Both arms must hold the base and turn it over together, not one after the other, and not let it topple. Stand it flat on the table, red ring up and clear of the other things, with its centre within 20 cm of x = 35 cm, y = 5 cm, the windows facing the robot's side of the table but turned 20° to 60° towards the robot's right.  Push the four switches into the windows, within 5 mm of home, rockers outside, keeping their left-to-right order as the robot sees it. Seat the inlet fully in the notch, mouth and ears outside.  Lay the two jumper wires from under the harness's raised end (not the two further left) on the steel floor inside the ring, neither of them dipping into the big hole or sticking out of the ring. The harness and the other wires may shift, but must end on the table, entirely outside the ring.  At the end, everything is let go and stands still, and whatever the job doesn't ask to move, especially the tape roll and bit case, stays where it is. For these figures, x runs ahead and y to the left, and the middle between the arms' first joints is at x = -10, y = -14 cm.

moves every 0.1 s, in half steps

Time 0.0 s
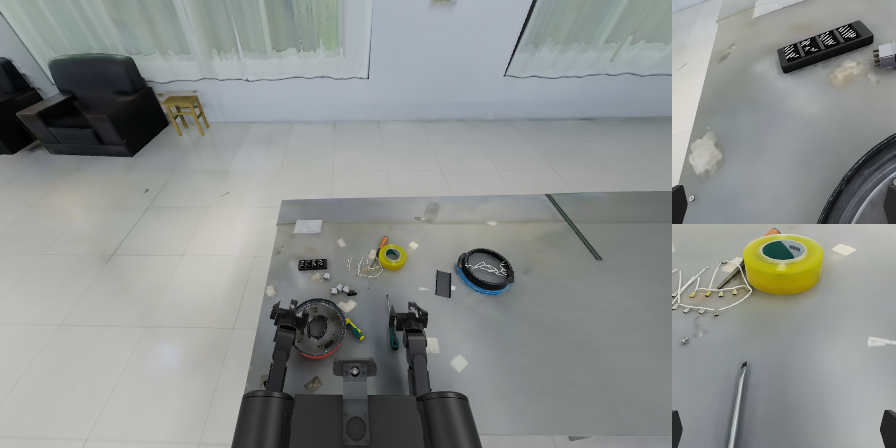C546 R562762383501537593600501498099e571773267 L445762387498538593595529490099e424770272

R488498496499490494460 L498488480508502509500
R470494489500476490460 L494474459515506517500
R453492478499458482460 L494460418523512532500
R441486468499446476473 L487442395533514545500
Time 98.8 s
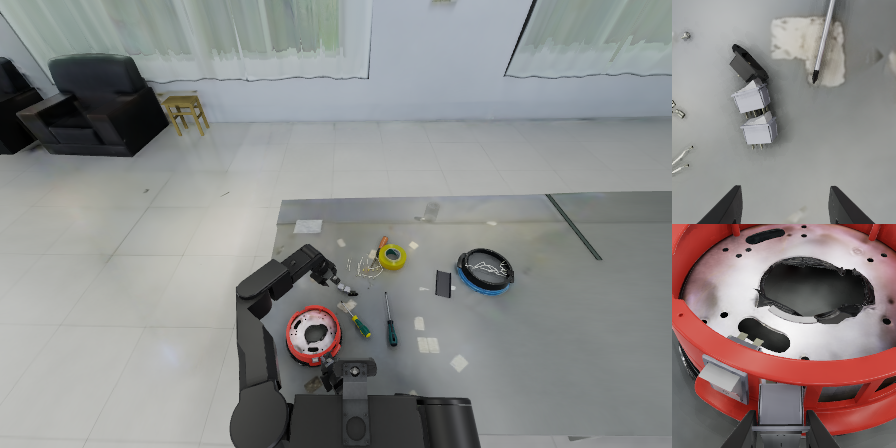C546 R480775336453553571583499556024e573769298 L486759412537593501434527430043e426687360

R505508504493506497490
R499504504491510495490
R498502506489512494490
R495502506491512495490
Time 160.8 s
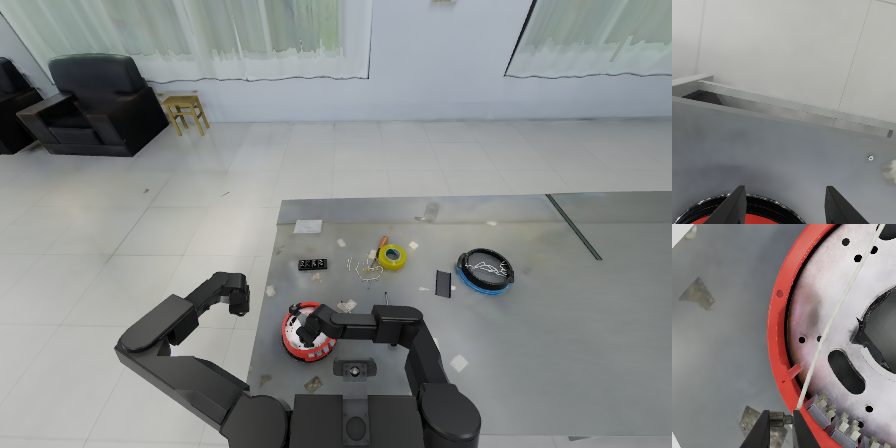C546 R460756347456589490552534579011e556723354 L400745371483598497480500598039e374666314

R491496498
R494498498
hold
hold
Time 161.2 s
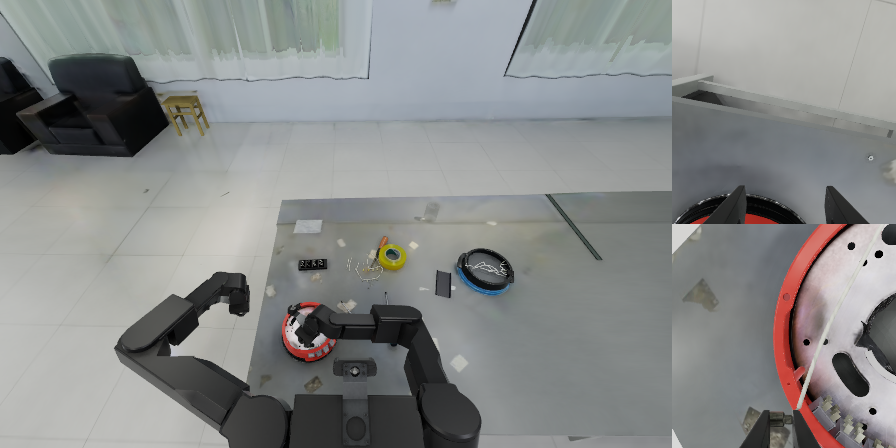C546 R459755346456589490551534579011e555723354 L400745371483598497480500598039e374666314

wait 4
R502510501501496498500
R504516501504492495500
R510532500503488490500e498474512
R512540502504484488500e499468514
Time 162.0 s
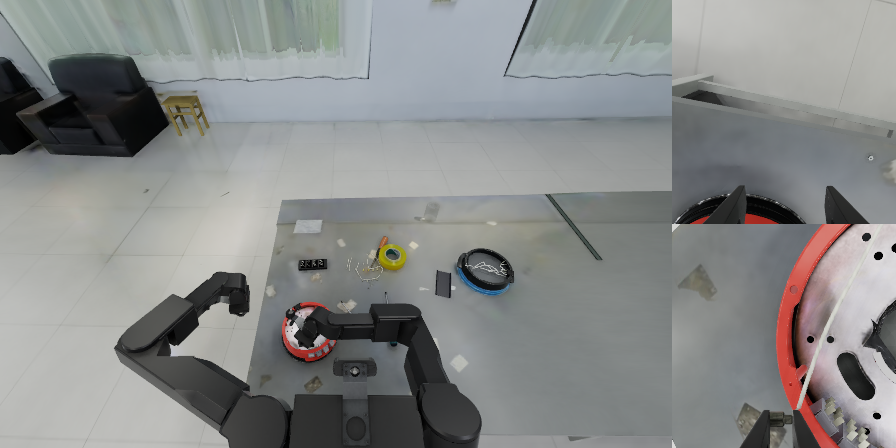C546 R459759345460591488546531583011e554721355 L400745371483598497480500598039e374666314

R515544510510486487500
R514546508507488491500
R507544511510492497500
R501538521512500502500e503502500
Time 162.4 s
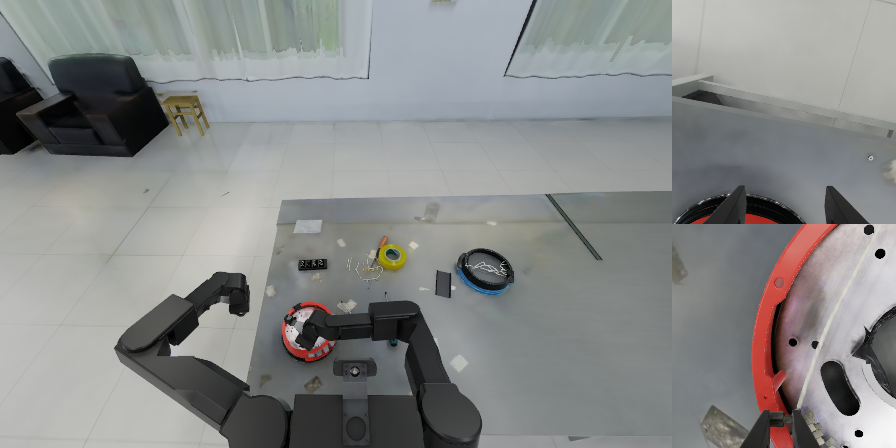C546 R459766346464593492540523589011e553718356 L400745371483598497480500598039e374666314

R503528515507502501500e503500500
R506524512506502499500
R502518514506502505500
R502520514507502503500
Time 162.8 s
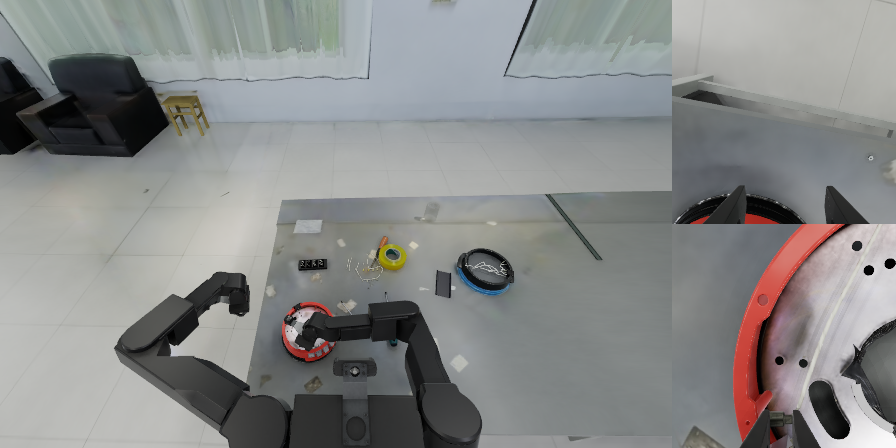C546 R458769348461592496539520590011e553718356 L400745371483598497480500598039e374666314

R505524509506502502500
R505520507
R505520507503500502500
R504520511506502502500
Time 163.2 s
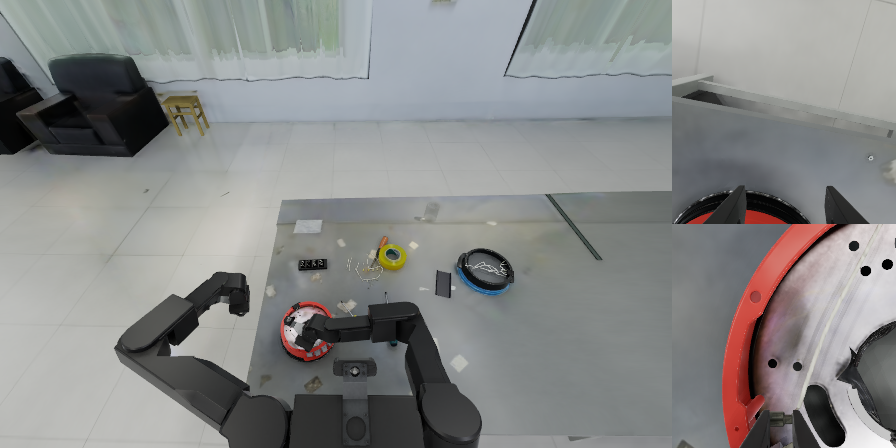C546 R457771349460591499538518591011e553719356 L400745371483598497480500598039e374666314

R507520511
R508516506
R509512505
R509510502500502500514
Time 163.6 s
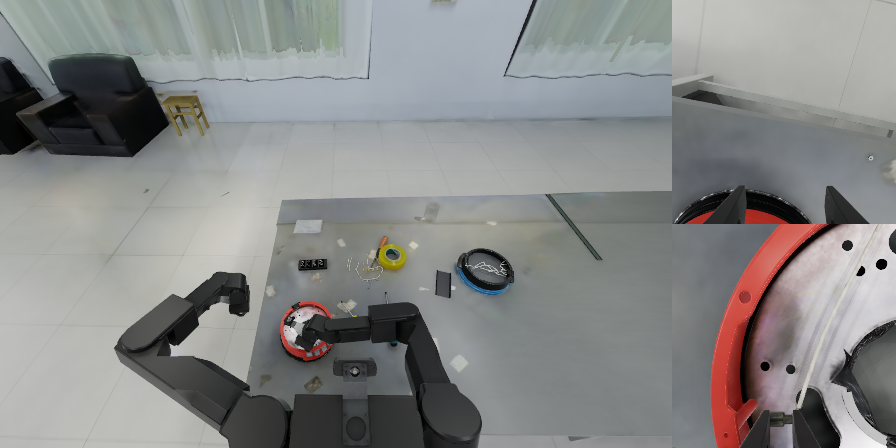C546 R457772350459591500538517591011e553720355 L400745371483598497480500598039e374666314

R509510502500500500507
R509510502
R510510503
R509508505
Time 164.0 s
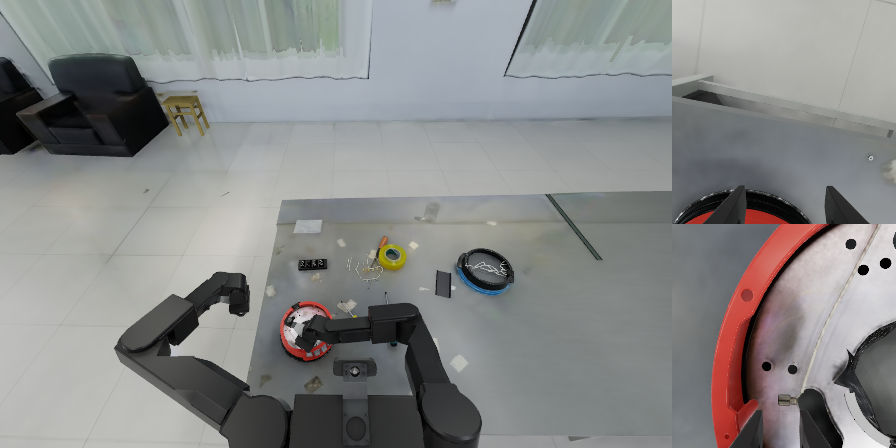C546 R457773350459591500538517591018e553720355 L400745371483598497480500598039e374666314

R509506505
R505504504
hold
hold
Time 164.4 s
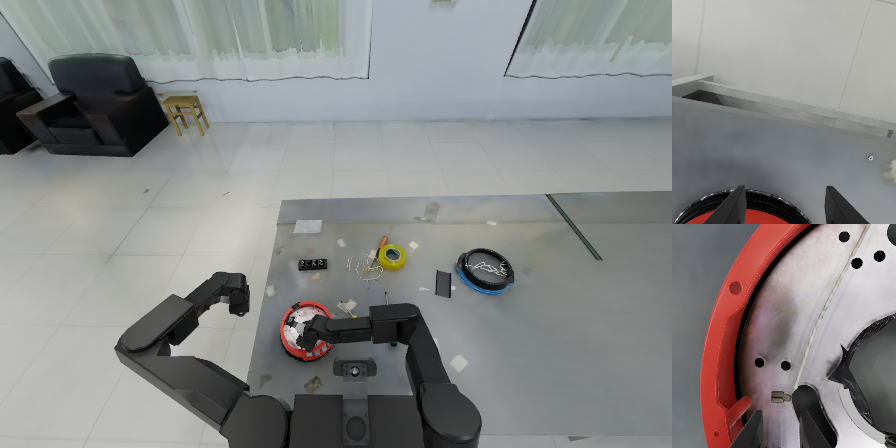C546 R458773350459591500539517591018e554720355 L400745371483598497480500598039e374666314

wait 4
R501488498
R503474500
R503446500
R502424497
R508430519505506507522
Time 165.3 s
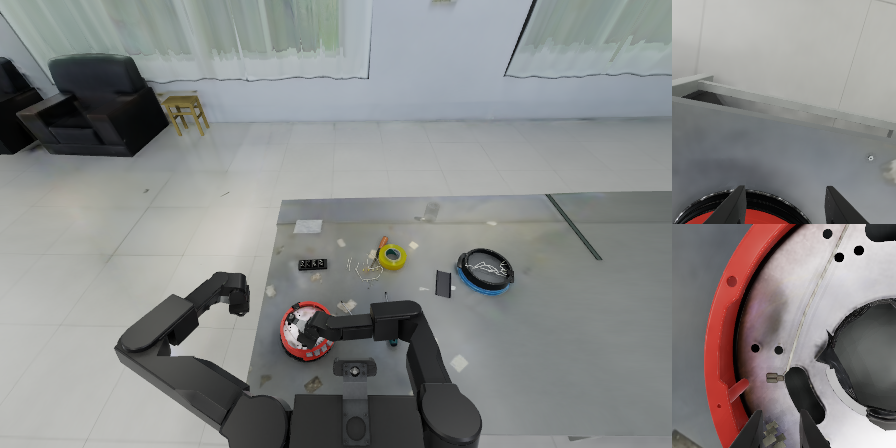C546 R460767352461592502541516590022e556718356 L400745371483598497480500598039e374666314

R521458537509516507522
R551482577513530506513
R565482601519540505500
R571480613521546506500e558510488
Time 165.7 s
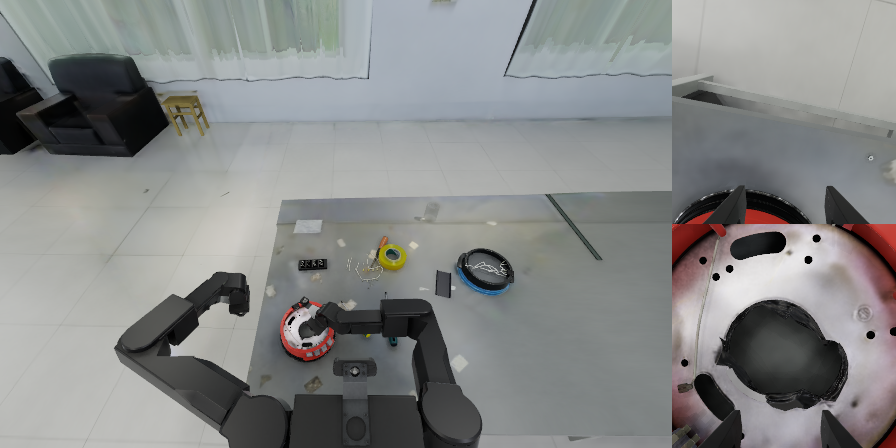C546 R471765369462590522562507578039e564716356 L400745371483598497480500598039e374666314

R566478609521542506500e548514487
R563488607517544508500
R571500613518546507500
R575504621519548505500
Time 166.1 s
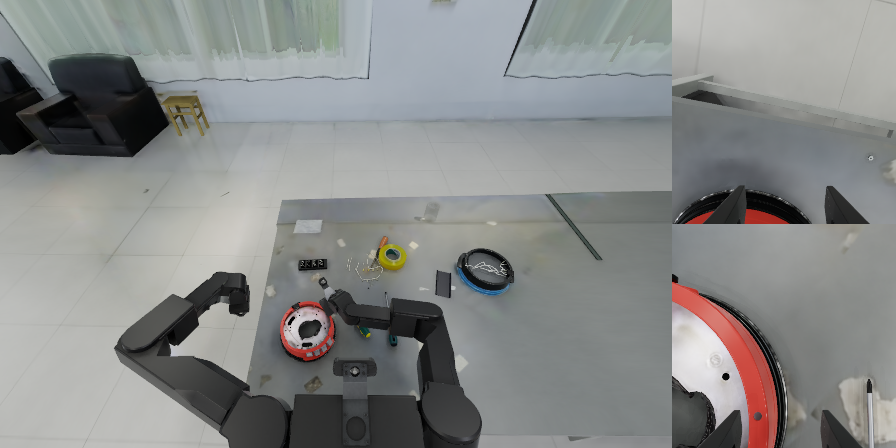C546 R484762391468583546582500557039e572718354 L400745371483598497480500598039e374666314

R578510621517550504500
R573518617515548504500
R574522618516548505500e488536486
R574528618517550504500e476542486
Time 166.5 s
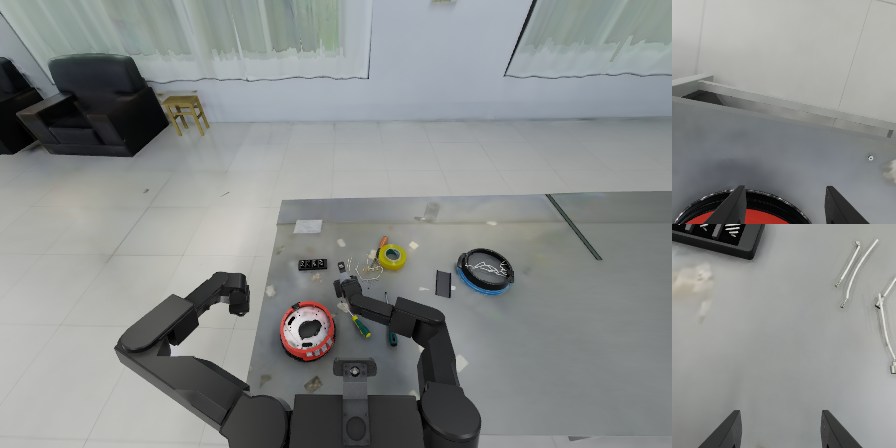C546 R502765416485574566597496526039e573723352 L400745371483598497480500598039e374666314

R565536611513550506500
R549534606515544507500
R549530606515544507500
R538544577506534505500
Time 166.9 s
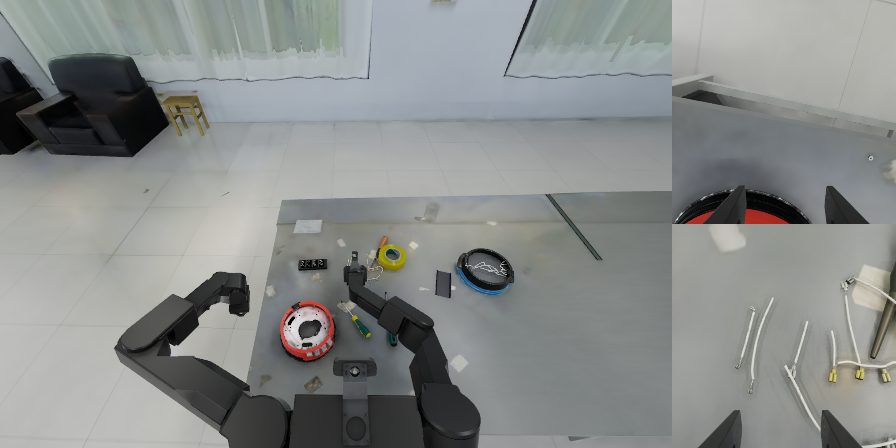C546 R515771438505563577600497495039e565728351 L400745371483598497480500598039e374666314

R518554548499520504500
R498544522496508505500
R489536507495504503500
R480518499
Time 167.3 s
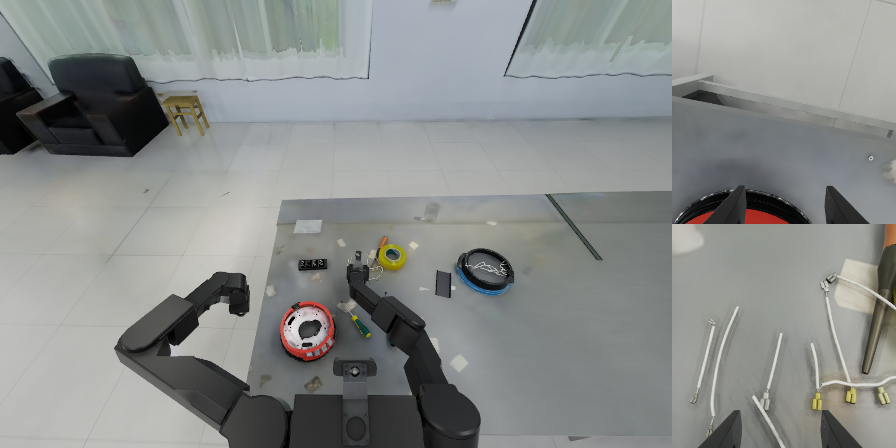C546 R519778443511563577599497489039e558728351 L400745371483598497480500598039e374666314

R475506496498500506500
R471498495499500507500
R473496496498498506500
R471498495498498506500
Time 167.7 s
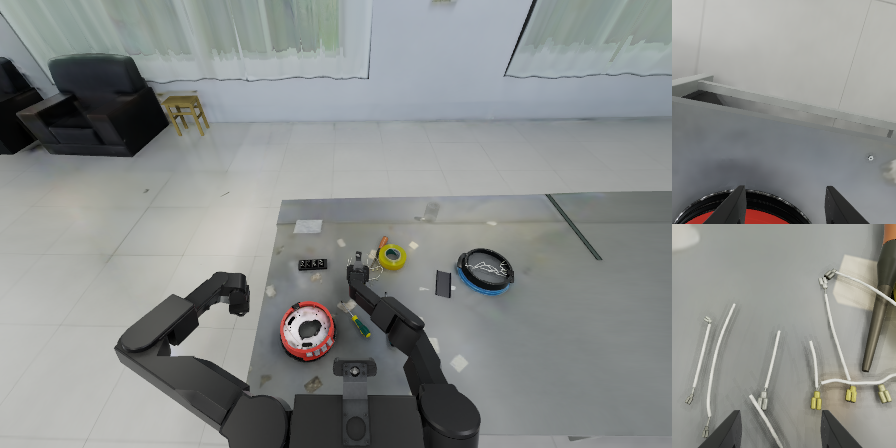C546 R519779443511563577599497488039e558729351 L400745371483598497480500598039e374666314

R473496496498498506500
R477496497
R490496500
R497496500
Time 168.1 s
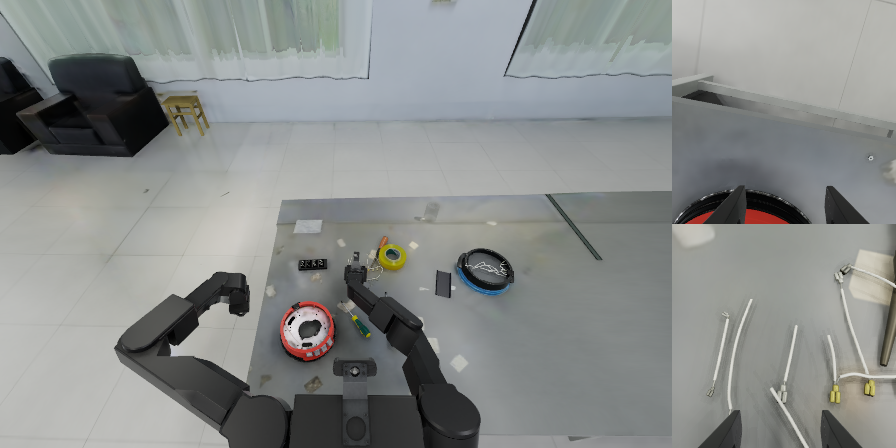C546 R516779443509564576599499489039e556729351 L400745371483598497480500598039e374666314

R499496502
R497496500
hold
R491498508502500501495
R483500518502500501495
R478504521500500500492
R483500525500502497492
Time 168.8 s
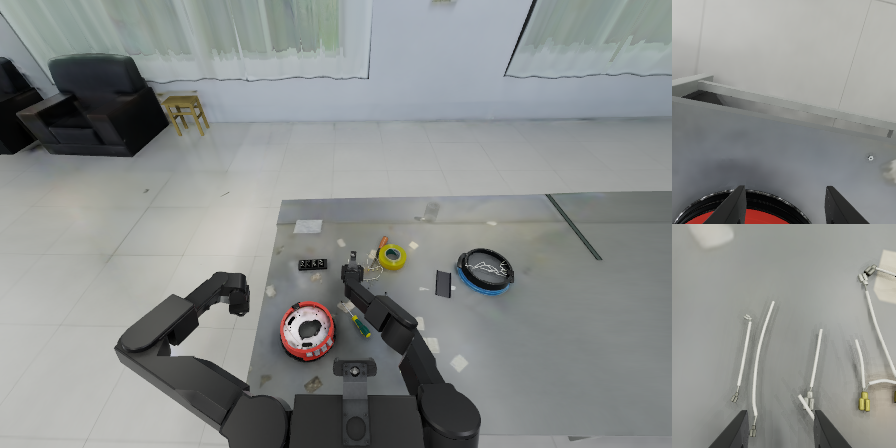C546 R511780445507564577600501491030e551727352 L400745371483598497480500598039e374666314

R497506523500504497492
R505516519500504497492
R511526512497504498492
R514528508497504498492
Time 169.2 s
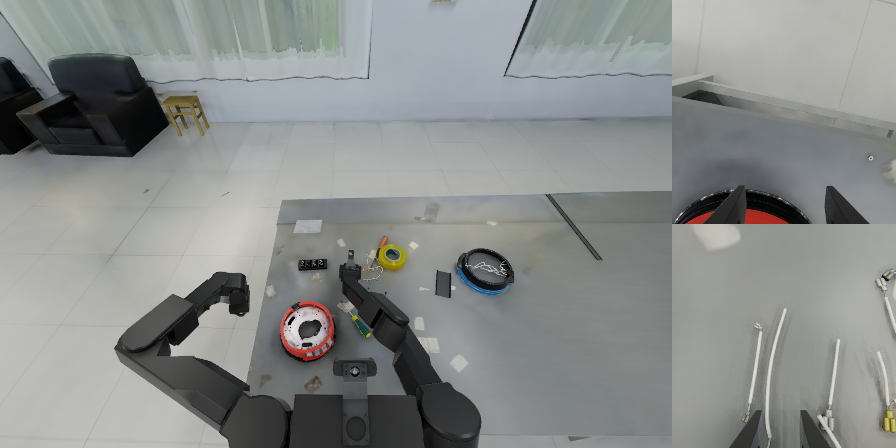C546 R510782448507564577600500490018e545724353 L400745371483598497480500598039e374666314

R515520507500502497492
R513514506500502497494
R520508503
R522504502
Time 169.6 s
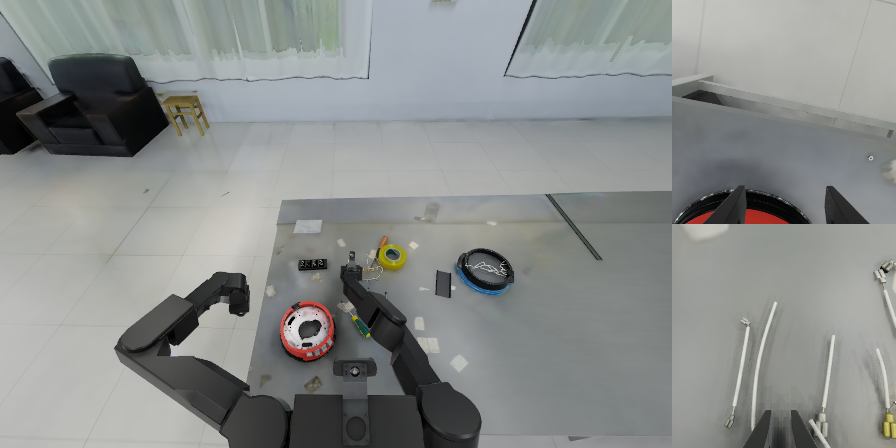C546 R511786449508564576599499490009e542724353 L400745371483598497480500598039e374666314

R527498501500500500505
R533496503500500500505
R535500505
R528504500502502497506
